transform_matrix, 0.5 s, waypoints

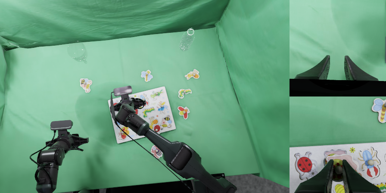R 424 52 46, 39 -4 -92, 8 -99 8, 11. L 279 301 123, 24 1 -97, -1 -100 -1, 28. Camera 251 -7 1037, 19 -2 -98, -10 -100 0
right matrix: 0.918 0.084 0.387 0.424 0.108 -0.993 -0.041 0.052 0.381 0.079 -0.921 0.046; gripper: 0.011
left matrix: 0.970 -0.010 0.243 0.279 -0.012 -1.000 0.006 0.301 0.243 -0.008 -0.970 0.123; gripper: 0.028

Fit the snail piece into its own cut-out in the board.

right matrix: 0.912 0.071 0.405 0.424 0.099 -0.994 -0.049 0.057 0.399 0.085 -0.913 0.040; gripper: 0.000
left matrix: 0.970 -0.010 0.242 0.278 -0.012 -1.000 0.006 0.301 0.242 -0.009 -0.970 0.123
